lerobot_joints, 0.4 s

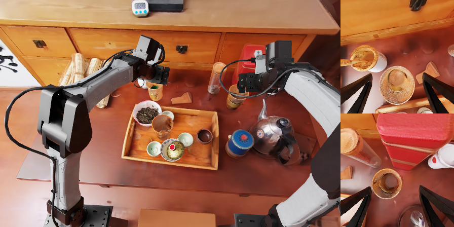R joints 3 104 85 -37 -1 0, 470 -278 156, 56 5 -83, 7 -100 -2, 89. L joints -24 124 106 -34 -7 -10, 528 99 134, 61 -14 -78, -21 -98 1, 94. Camera -17 -1 709, 53 4 -85, 5 -100 -1
{"right_j1.pos": 3.4, "right_j2.pos": 104.3, "right_j3.pos": 85.5, "right_j4.pos": -37.4, "right_j5.pos": -1.2, "right_j6.pos": 0.4, "right_grip.pos": 90, "left_j1.pos": -24.0, "left_j2.pos": 124.1, "left_j3.pos": 106.4, "left_j4.pos": -34.1, "left_j5.pos": -7.1, "left_j6.pos": -9.7, "left_grip.pos": 96}

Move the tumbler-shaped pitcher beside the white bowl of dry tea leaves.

{"right_j1.pos": 2.6, "right_j2.pos": 104.0, "right_j3.pos": 87.0, "right_j4.pos": -36.9, "right_j5.pos": -0.6, "right_j6.pos": -0.4, "right_grip.pos": 91, "left_j1.pos": -24.1, "left_j2.pos": 124.7, "left_j3.pos": 101.8, "left_j4.pos": -31.3, "left_j5.pos": -7.4, "left_j6.pos": -9.8, "left_grip.pos": 97}
